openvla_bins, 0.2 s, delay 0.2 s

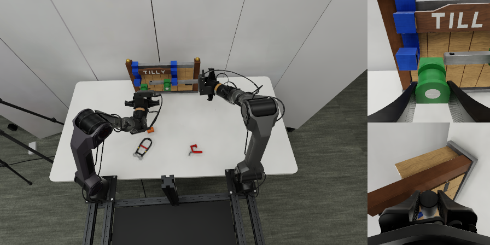R 95 -215 1008, -51 -44 74, 2 85 52, 26. L -199 -146 978, -3 -73 68, 100 -2 2, 36. Camera 936, 0 -47 -88

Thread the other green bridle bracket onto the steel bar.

128 128 128 128 128 128 58 128 126 129 128 128 128 88
